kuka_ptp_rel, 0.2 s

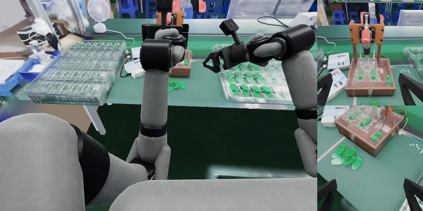R joints -15 29 2 -134 28 77 -21, 586 -143 173, 68 44 -59, 55 -84 0, 89. L joints -1 -16 -26 -139 -19 69 5, 598 36 275, 98 -12 -18, -12 -99 0, 89. Torso joints 560. Base. Camera 63 60 483, 69 1 -72, -1 -100 -3

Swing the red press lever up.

L: GRIP(89.2)
SET_base({forward 8.6, left 4.5, turn_left 0.20})
